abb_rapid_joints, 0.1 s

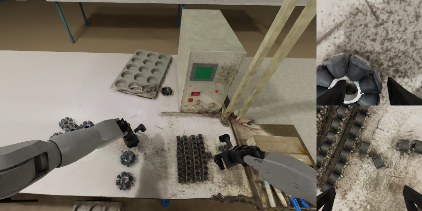R joints -17 -61 55 107 -76 -43 -26, 464 -267 100, 35 14 -93, 38 -93 0, 89. L joints 52 39 -92 -67 41 39 24, 597 208 -2, 12 -18 -98, -85 -53 -1, 54. Torso joints -44. Base. Camera 155 59 861, 65 0 -76, 1 -100 0
T_ROB_R: MoveAbsJ [-17.1,-60.7,54.5,106.5,-76.2,-42.8,-26.2], vmax, fine, tool0;
T_ROB_R: g_MoveTo 89.3;
T_ROB_L: MoveAbsJ [52.2,39.0,-92.0,-67.0,40.6,38.5,23.9], vmax, fine, tool0;
T_ROB_L: g_MoveTo 54.1;
Set_torso [-43.7];
Set_base [0.0,0.0,0.0];

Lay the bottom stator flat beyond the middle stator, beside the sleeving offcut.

T_ROB_R: g_MoveTo 86.9;
T_ROB_L: MoveAbsJ [52.4,39.3,-91.9,-67.6,40.8,38.9,24.1], vmax, fine, tool0;
T_ROB_L: g_MoveTo 55.4;
